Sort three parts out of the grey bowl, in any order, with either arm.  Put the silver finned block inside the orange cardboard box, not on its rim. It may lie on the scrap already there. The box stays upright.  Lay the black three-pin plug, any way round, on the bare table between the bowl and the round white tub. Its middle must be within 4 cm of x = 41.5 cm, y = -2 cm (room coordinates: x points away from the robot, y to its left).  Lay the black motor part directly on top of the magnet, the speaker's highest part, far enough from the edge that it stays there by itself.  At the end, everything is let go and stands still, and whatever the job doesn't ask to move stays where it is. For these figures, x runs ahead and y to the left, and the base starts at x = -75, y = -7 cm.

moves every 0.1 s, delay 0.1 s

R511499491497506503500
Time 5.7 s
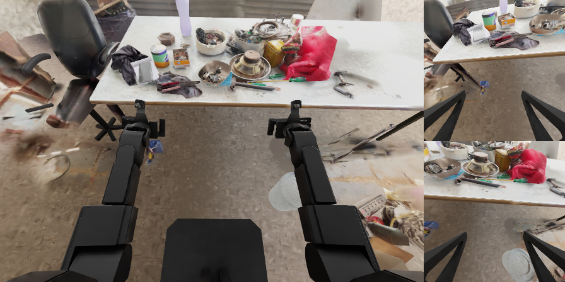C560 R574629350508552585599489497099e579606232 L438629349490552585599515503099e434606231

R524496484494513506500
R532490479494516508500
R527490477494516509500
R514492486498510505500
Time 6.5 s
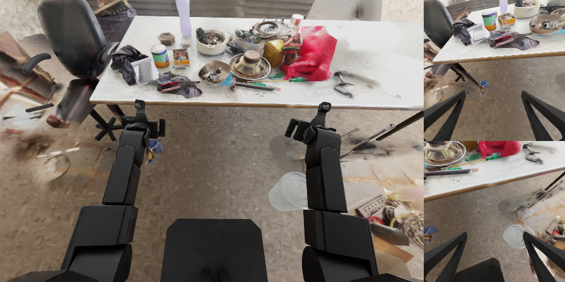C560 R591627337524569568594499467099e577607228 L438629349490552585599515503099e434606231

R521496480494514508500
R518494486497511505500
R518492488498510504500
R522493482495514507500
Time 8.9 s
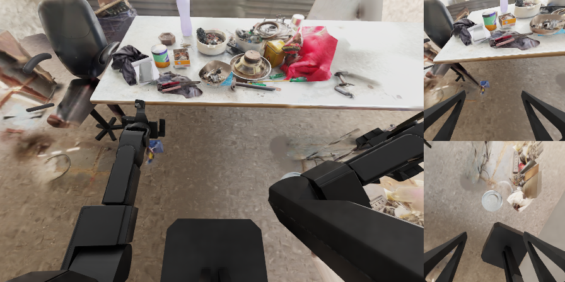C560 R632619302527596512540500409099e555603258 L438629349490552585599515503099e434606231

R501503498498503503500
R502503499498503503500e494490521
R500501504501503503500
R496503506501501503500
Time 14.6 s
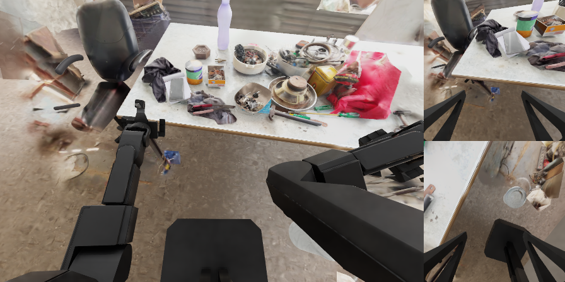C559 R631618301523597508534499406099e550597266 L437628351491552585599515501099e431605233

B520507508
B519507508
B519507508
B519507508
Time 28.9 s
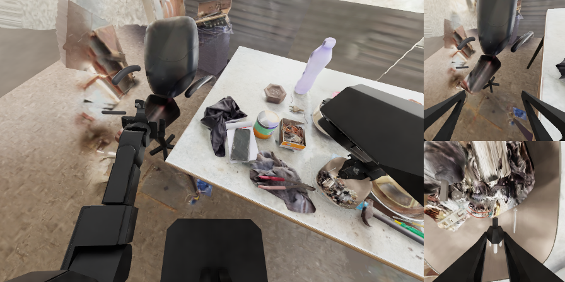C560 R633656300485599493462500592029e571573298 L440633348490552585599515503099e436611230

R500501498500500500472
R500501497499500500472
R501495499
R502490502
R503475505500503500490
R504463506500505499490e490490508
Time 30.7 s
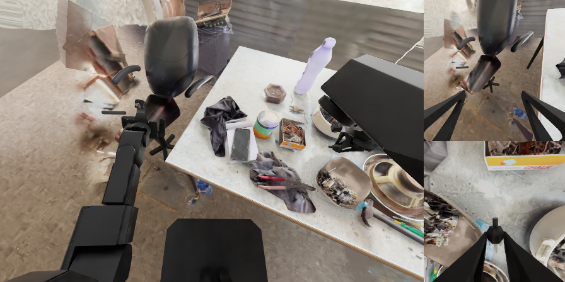C559 R627637326482598502528503596029e568557305 L440627351491552585599515502099e436604233

R508512512500504498490
R506516502500504501490
R507514502501505500490
R506514503502504501490
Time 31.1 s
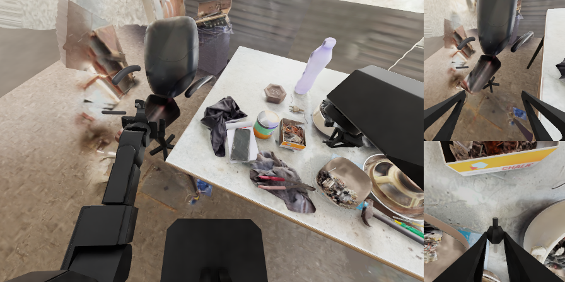C560 R627649331484599504535502594029e573567301 L440633348490552585599515503099e436611230

R505513501501503501490
R506509502502503501490
R507506502502503500490
R507505501501503500490
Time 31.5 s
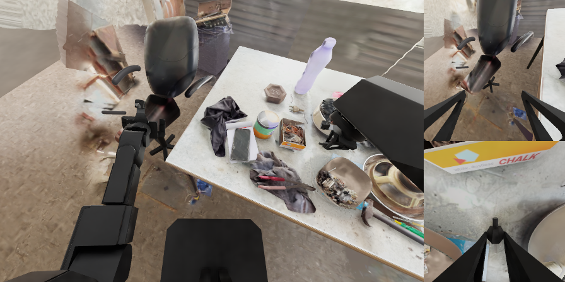C560 R627654331484599505537501593029e577570299 L440633348490552585599515503099e436611230

R506506501501503501490
R507506501501503500490
R507505500501503500490
R506501501
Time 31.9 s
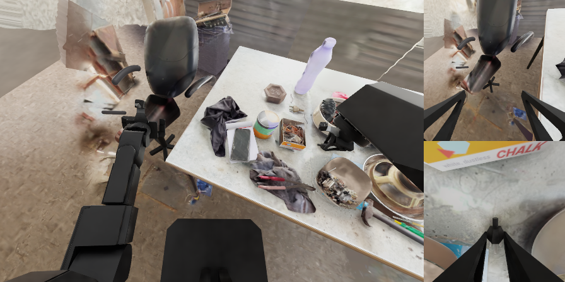C560 R627657331484599505539502592029e579572297 L440633348490552585599515503099e436611230

R507499501
R508498499
R508498499
R508498498
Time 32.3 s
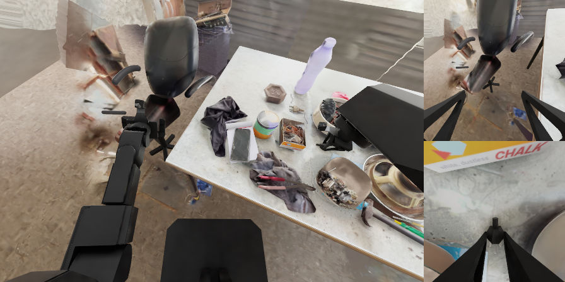C560 R626658332484599505539502592029e579572297 L440633348490552585599515503099e436611230

R508498499
R507498499
R504499500
hold
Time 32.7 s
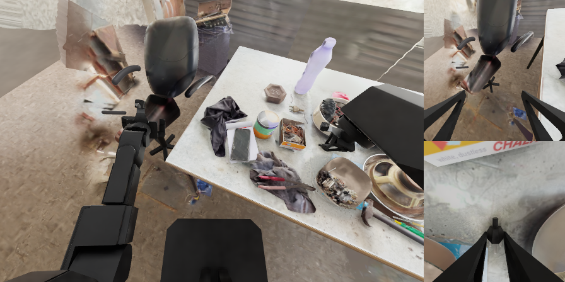C560 R628657331484599506541501591029e581572297 L440633348490552585599515503099e436611230

R499500502
R499499502
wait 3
R500500500500500500514
R500500500500500500514
R500501500500500500513
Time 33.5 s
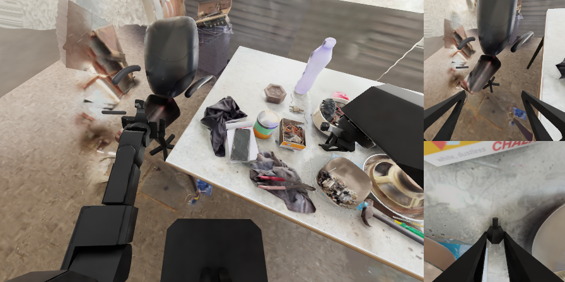C560 R628657331484599506541501591034e581572297 L440633348490552585599515503099e436611230

R500501499
hold
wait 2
R500486500500502499500
R500471500499504499500
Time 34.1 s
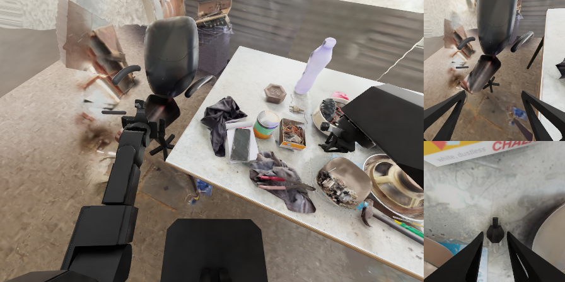C560 R628657331484598507541501591041e580571297 L440633348490552585599515503099e436611230

R501453498497506498500
R498443504499506497500
R497457486498509496500
R496474468497512496500
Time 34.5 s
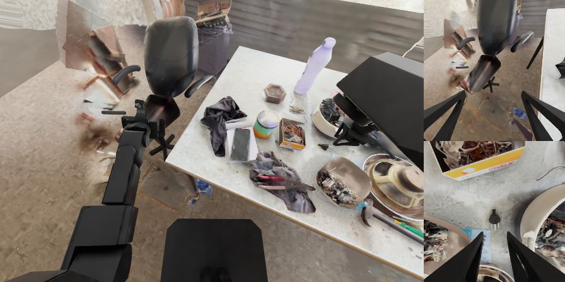C559 R628634333485599508549500587041e573555306 L440627351491552585599515502099e436604233

R496487463495511497500
R496493460495511497507
R494494462497511497507
R491494461497512497505
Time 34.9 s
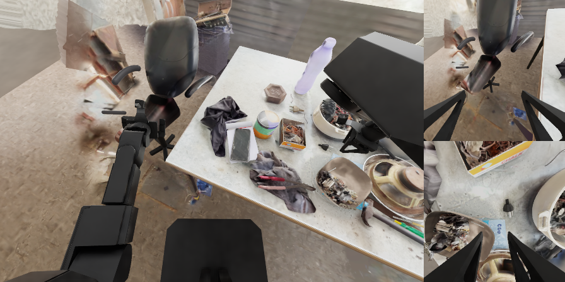C560 R627636318489599505560503580045e565556307 L440633348490552585599515503099e436611230

R491493462497511497505
R492493462497511497505
R492493462497512497500
R491496462497511497500
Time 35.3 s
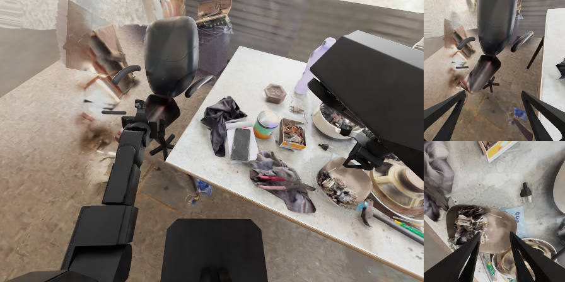C560 R624635304493600503572503570052e559556308 L440633348490552585599515503099e436611230

R490499462497511497500
R489502463497510498500
R491502474498506499500
R492504477498505499500
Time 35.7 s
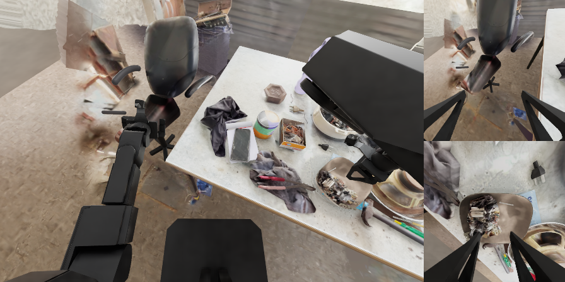C560 R622633293497600502580501559052e555556307 L440633348490552585599515503099e436611230

R492506479498505499500
R491506479497504499500
R492504483499505501500
R499499490501505500500
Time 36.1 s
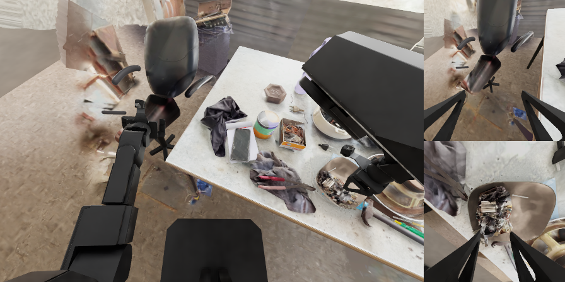C560 R618636285498600499582502557052e555555308 L440633348490552585599515503099e436611230

R502499489500505499500
R499499490500505500500
R498499491500504500500
R499500490500503499500
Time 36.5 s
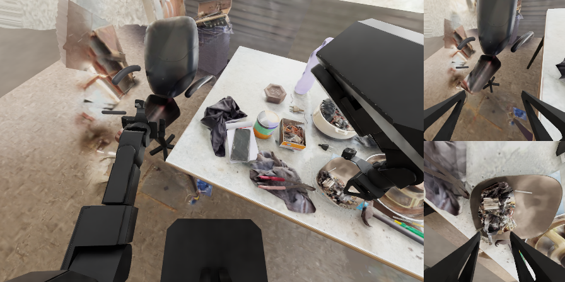C560 R618637282499600499584502553052e558551309 L440633348490552585599515503099e436611230

R499499491500504499500
R499498494500503500500
R499498498e502499500
R500499498e499503499
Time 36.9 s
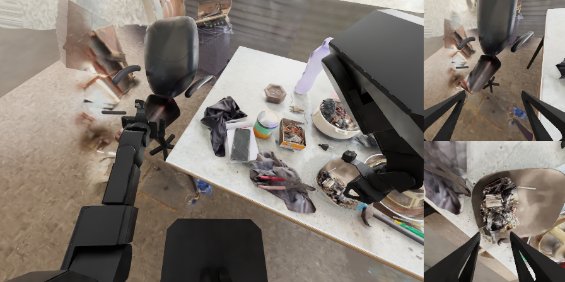C560 R618637280500600499586501552052e560548310 L440633348490552585599515503099e436611230

R501499497
R502499498
R501499498
R501499498
R501499498
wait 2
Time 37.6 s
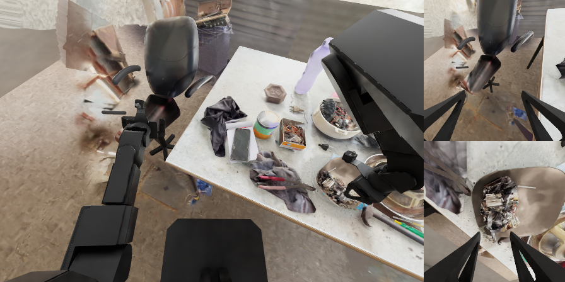C560 R618637280500600499586501551052e561548310 L440633348490552585599515503099e436611230

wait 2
R502511499504499507500
R503522498507498514500
R508528493504499511500e518539485
R506528496502498505500e505539485
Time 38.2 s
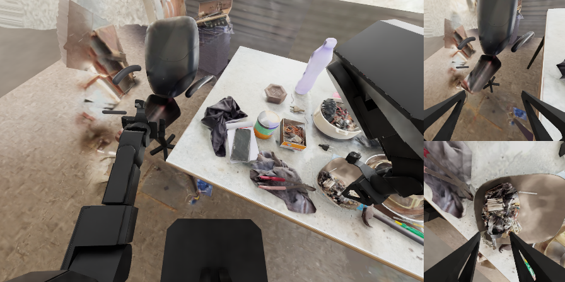C561 R616635272489599506587507550052e563547302 L439629343491552585599515502099e434606225

R502520503501497501500
R497515509501497501500
R495510510501497501500e489516493
R494509507501497501500e490514494
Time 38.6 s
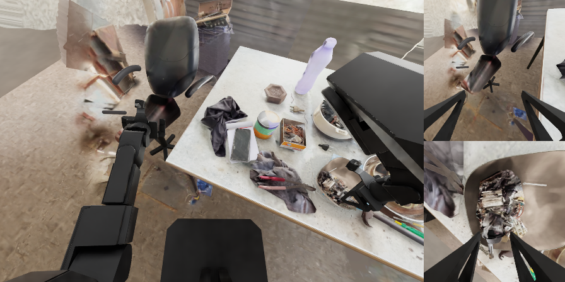C561 R618641271487599507587508549052e565556299 L439629343491552585599515502099e434606225

R496508502499496500460
R497505505500498501460
R497504506501499501461
R497504506501499502461
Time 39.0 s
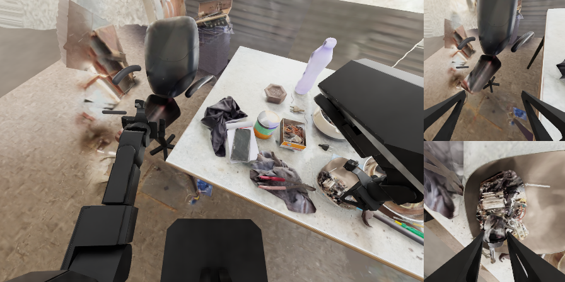C561 R618642271487599506586508550040e563559298 L439629343491552585599515502099e434606225

R496504505501499502461
R496500507e493505498
R496494508e490506498
R502478507500496499490
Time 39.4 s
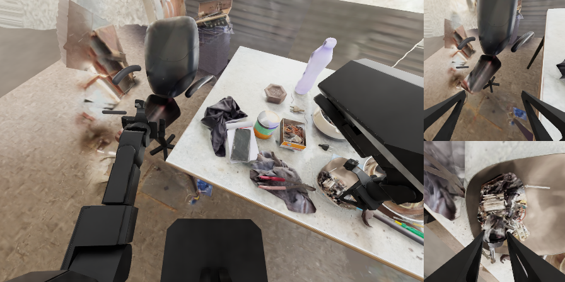C561 R617641272486599507587509549040e563558298 L439629343491552585599515502099e434606225

R501467504499495499490
R515460503499495499490
R531456511501494498490e513486506
R541472511502494498490e523497500
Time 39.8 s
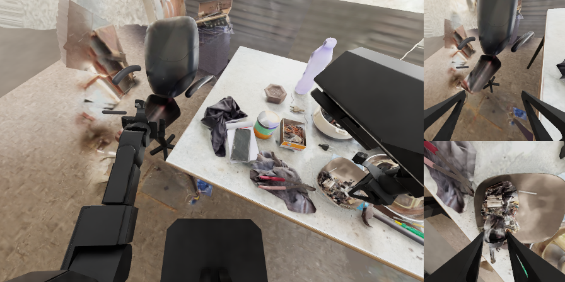C561 R619630274484599506582510556040e562555299 L439629343491552585599515502099e434606225

R546487503500495497490
R545495506501494499490
R530497507501495499490
R530497508501495499490
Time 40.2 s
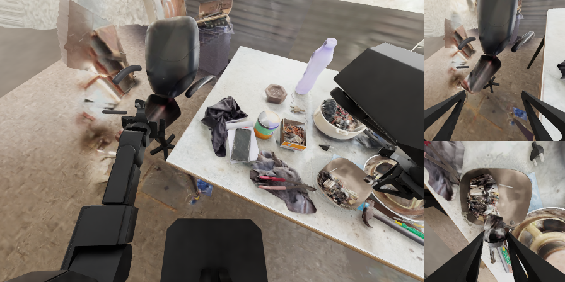C561 R634624277486599506579508561040e572554299 L439629343491552585599515502099e434606225

R533497506500494500490
R544496506500494499490
R533497502500496499490
R530498503500495499490
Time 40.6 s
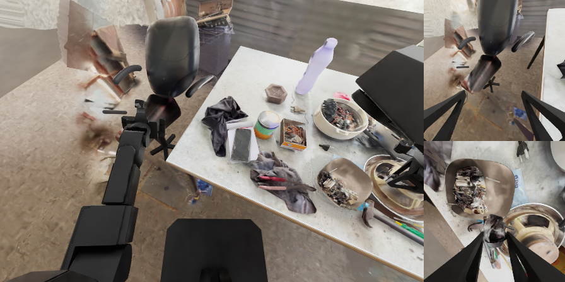C561 R646622279486599507575506566040e581554296 L439629343491552585599515502099e434606225

R533498504499493499490
R543496504500493499490
R532497501500496499490e528498489
R531498502500495499490
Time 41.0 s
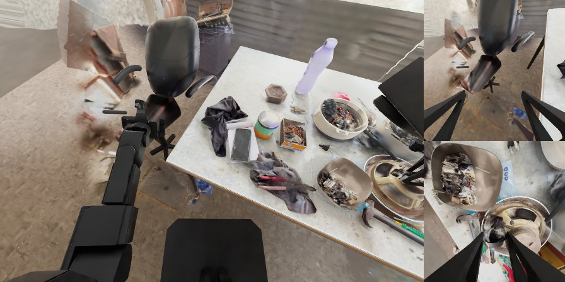C561 R657621281486599506570506571040e591554293 L439629343491552585599515502099e434606225

R532498506500494500490
R537498507501493500490
R530499502500495499490
R521507502500495499490
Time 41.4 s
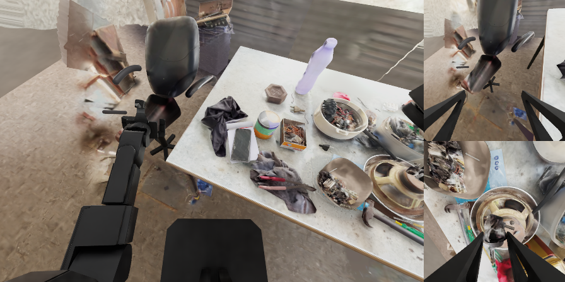C561 R669620283486599506566505575040e601554287 L439629343491552585599515502099e434606225

R515512504500494500490
R513514501500494500490
R513510500500496500490
R510508501500497500490
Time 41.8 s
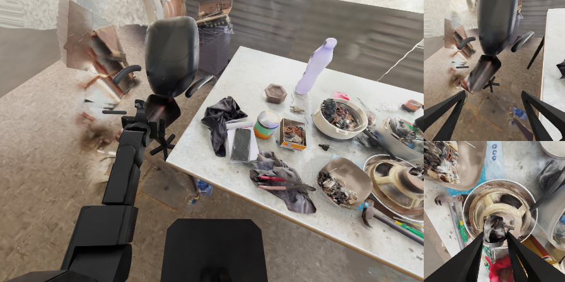C561 R674624283486599504561505579040e607557282 L439629343491552585599515502099e434606225

R509507502
R507507501501498500490e509510486
R508506500e509510485
R510506494498497499490
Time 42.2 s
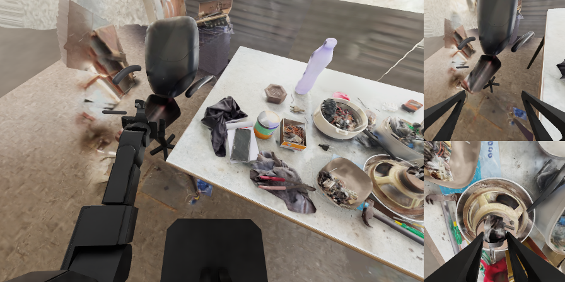C561 R676627285486599505559504581040e610559278 L439629343491552585599515502099e434606225

R511503497
R507502498
R503502498
R501502498
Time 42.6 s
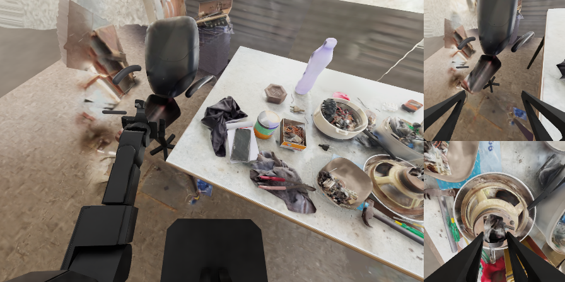C561 R679627285486599505557504582040e613561275 L439629343491552585599515502099e434606225

R501502498
R501502498
R501502498
R501502498
R501502498
R500502498
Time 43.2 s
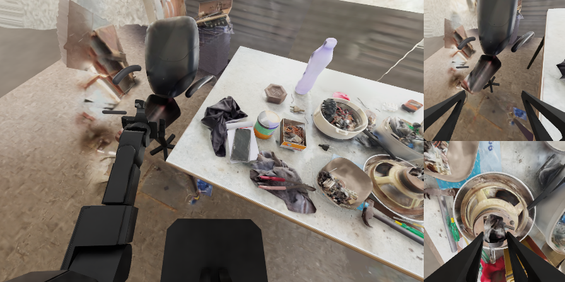C561 R679627285486599505557504582040e613561275 L439629343491552585599515502099e434606225

R500502498
R500502498
R500502498
R500502498
R500502498499499500540
R500502498499500500540
R500501498499500500540
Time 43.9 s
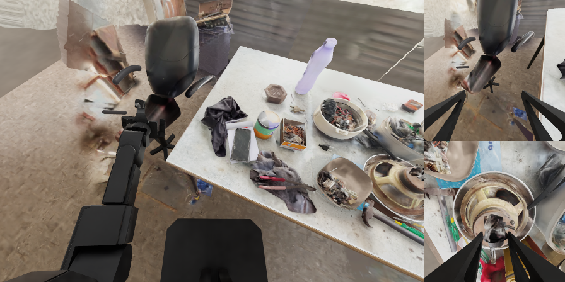C561 R679628284486599504557505582053e613561274 L439629343491552585599515502099e434606225

R500498502501500500519
R500497503
R500498501
hold
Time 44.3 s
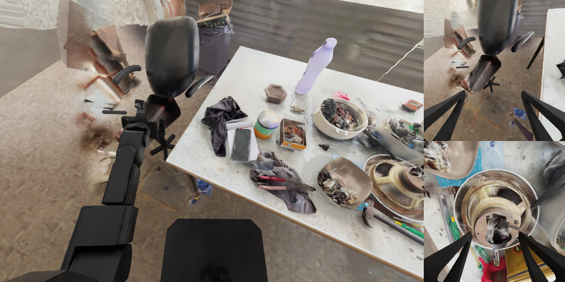C561 R679628283486599503557505582082e613561274 L439629343491552585599515502099e434606225

hold
R500485502
R501470503
R491460502499503499500
R474463504499504500500
R462481502499506500500e460476542
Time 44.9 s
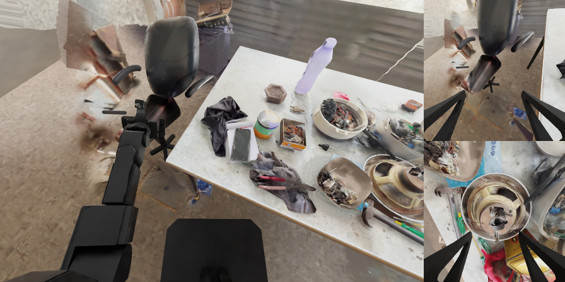C561 R678617283486599504558505581082e610556280 L440629343491552585599515502099e434606225

R461494497499508499500e463478534
R458502496501510501500
R458507494499508501500
R457509497500507501500
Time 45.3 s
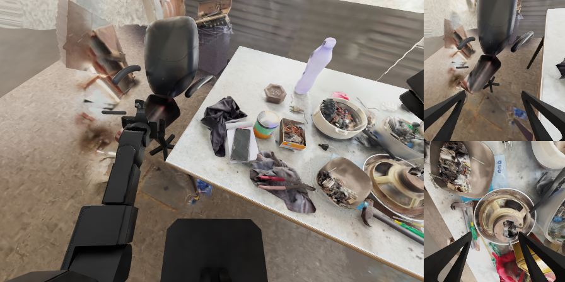C560 R665619290487599504563506577082e597555299 L440633348490552585599515503099e436611230

R458507499500507501500
R459509498500506501492e467496513
R460512499500504501492e468499511
R460513499500504501495
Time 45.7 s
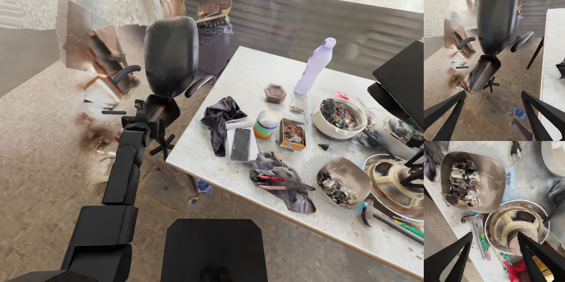C560 R651623290487599504569506572077e585555304 L440633348490552585599515503099e436611230

R460515499500504501493
R460518498499504501493
R461519496499504501500
R462518496499504501493
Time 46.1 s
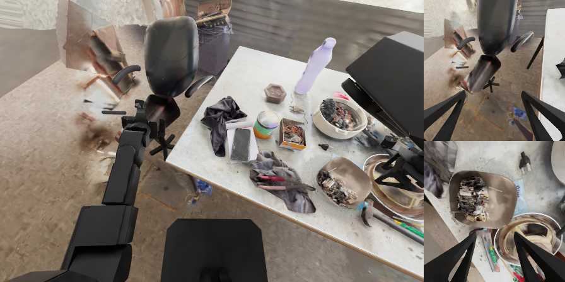C560 R637628291487599507572505569066e573556306 L440633348490552585599515503099e436611230

R461520493498504501493e465520495
R464519493498503501500e466521493
R475514491496500500500
R483508495498502500492
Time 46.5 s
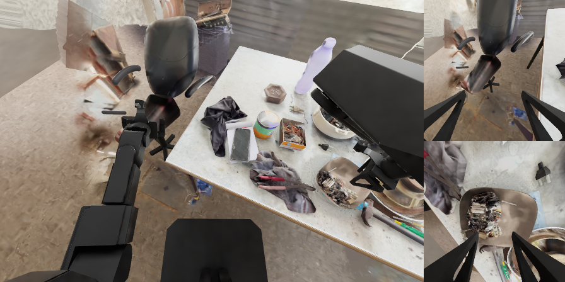C560 R624636291486599507575506566059e562560306 L440633348490552585599515503099e436611230

R485507497500503500492
R482508497
R481509497e482511494
R485508495498501501500e484511494
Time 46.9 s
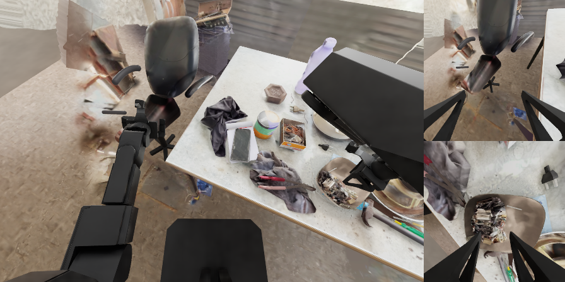C560 R619638291486599508577506564051e558562305 L440633348490552585599515503099e436611230

R489507494
R493504498
R492504498
R490504497499501499500
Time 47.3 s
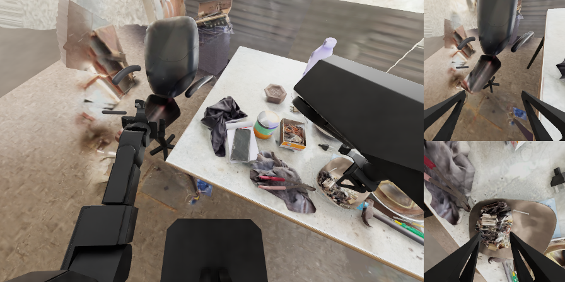C560 R616640290485599507577507563051e554564304 L440633348490552585599515503099e436611230

R491505496
R493503496
R496503496
R497502496
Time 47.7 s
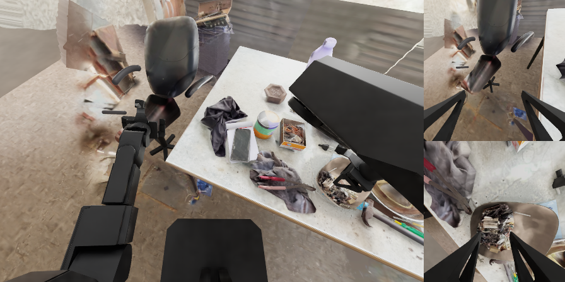C560 R614640291486599507578506563051e552564304 L440633348490552585599515503099e436611230

R497502496
R496502496
R496503496
R497502497
R498501499
hold
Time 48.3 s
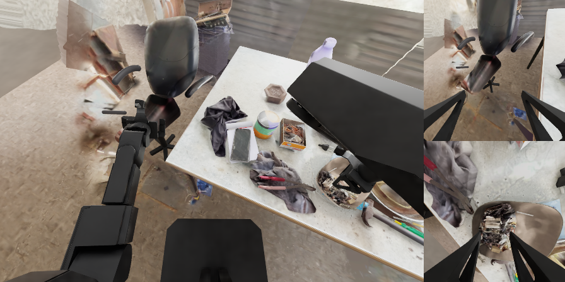C560 R613641290486599507578507563051e551564303 L440633348490552585599515503099e436611230

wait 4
R499509499
R497517499
R496518502
R501514505503502502500
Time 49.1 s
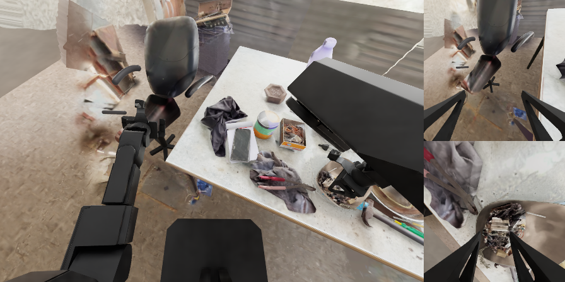C560 R611646286487599502577509563051e551564304 L440633348490552585599515503099e436611230

R505509511504500501500
R501511510503499502500
R499510511502499501500
R499511510503499501500
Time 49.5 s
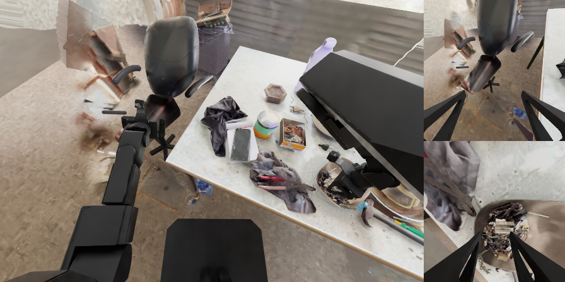C560 R611647286487599504579508561050e555561305 L440633348490552585599515503099e436611230

R499510510503499502460
R497510508502498503460
R497509508502498503464
R498509506502498502484
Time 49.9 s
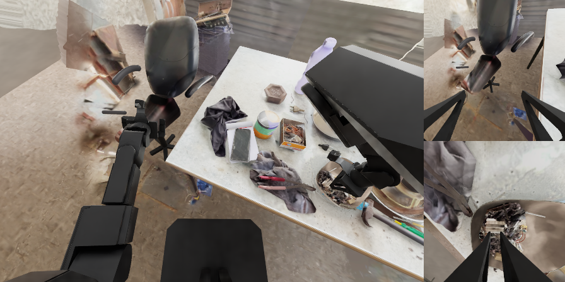C560 R613647288488599505579506562008e556559306 L440633348490552585599515503099e436611230

R497508501
R498508500
R497508499
R498502500
R498497501
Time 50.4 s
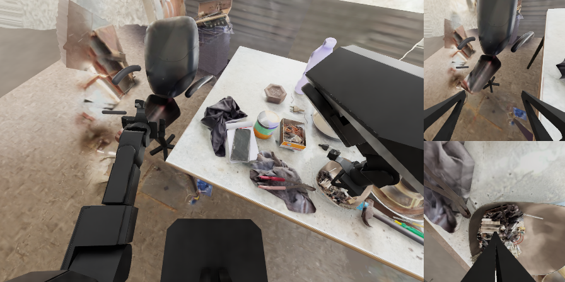C560 R613647289488599506578506562000e556559306 L440633348490552585599515503099e436611230

R499483504e490502499
R501470508501497501500e486497501
R502469518501493498500
R498476526502494498500
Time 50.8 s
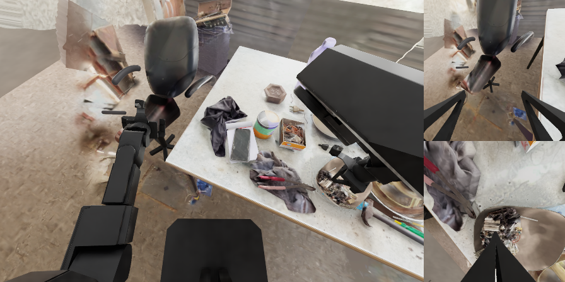C560 R611642290485599506576508564000e553559306 L440633348490552585599515503099e436611230

R496478533504494499500
R492486539504493500500e485491502
R491494539503493500500e487497499
R491497544504491499500
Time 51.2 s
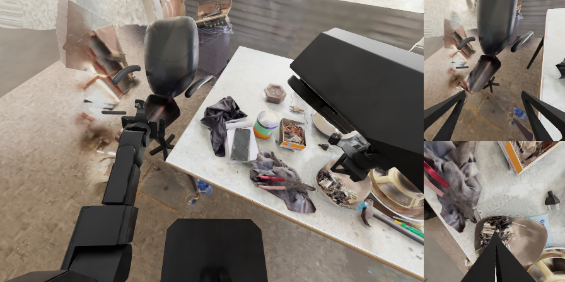C560 R608636299485599507573507568000e548555307 L440633348490552585599515503099e436611230

R488498547505492500500
R489497547505492500500
R489494549506492500500
R488494550506491500500
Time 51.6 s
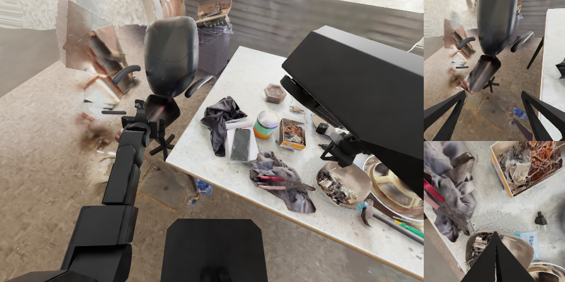C560 R603637311484598508568505573000e545554307 L440633348490552585599515503099e436611230

R487494550505491500500
R488494549505492501500
R487493551506492501500
R488493550506492500500
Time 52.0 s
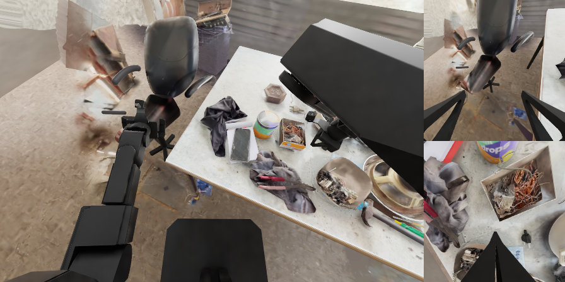C559 R598631326483598509563504578000e544545310 L440627351491552585599515502099e436604233

R490494545506492500500
R493493535505495501500
R493499528505496502500
R498503523504496501500
